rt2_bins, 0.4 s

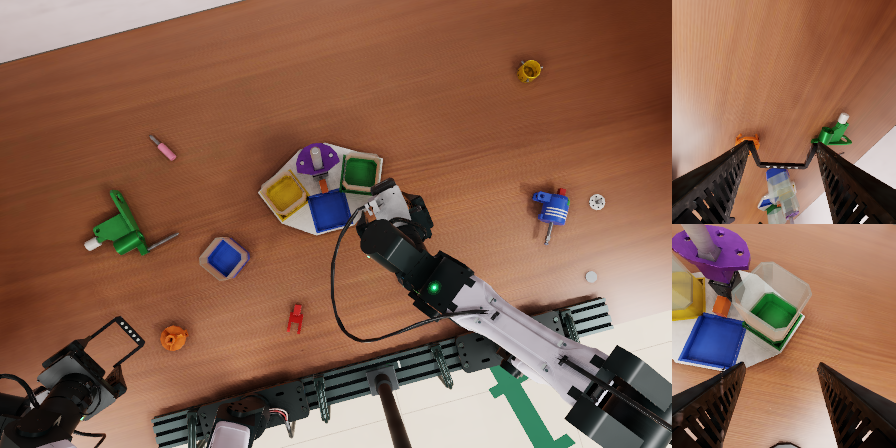R 304 -84 66, 64 3 -76, 18 -98 12, 76. L 181 456 108, 34 1 -94, 88 35 32, 70. Camera 263 22 888, 4 -1 -100, -26 -97 0

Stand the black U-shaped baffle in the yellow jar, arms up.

0 128 128 128 128 128 128 48 151 83 160 179 107 72 95
